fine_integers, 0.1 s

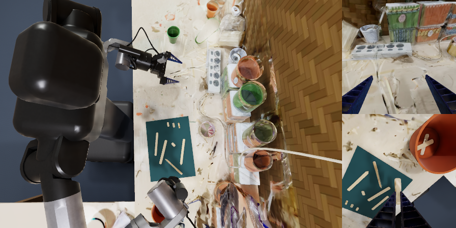R 289 -318 140, 0 1 -100, -70 -71 -1, 10. L 334 228 84, 95 -12 -30, -12 -99 3, 103. Camera 309 -190 1102, -1 19 -98, 100 4 0
28944,-31814,13965,-28970,11945,38,1048,33400,22788,8380,24580,-1205,18050,10336

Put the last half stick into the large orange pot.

28769,-38701,14272,-28552,13097,-30,0,33400,22788,8380,24580,-1205,18050,10340
